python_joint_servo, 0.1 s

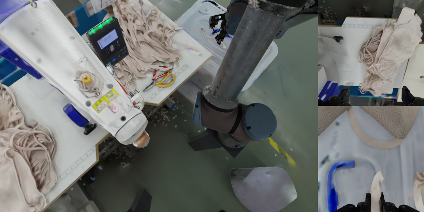R joints 29 -60 121 -152 -90 -61, 357 -678 -78, 0 -1 -100, -1 100 -1, 16. L joints 73 -126 112 -103 -82 -16, 375 362 418, 48 0 -88, -2 100 -1, 88. Camera 144 8 751, 20 -20 -96, -69 -72 0
right.servo_j([0.499, -1.040, 2.118, -2.650, -1.576, -1.066])
right.gripper.move(0.016)
left.servo_j([1.271, -2.206, 1.954, -1.797, -1.429, -0.279])
left.gripper.move(0.088)

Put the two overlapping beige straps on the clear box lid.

right.servo_j([0.493, -1.032, 2.123, -2.652, -1.579, -1.065])
right.gripper.move(0.046)
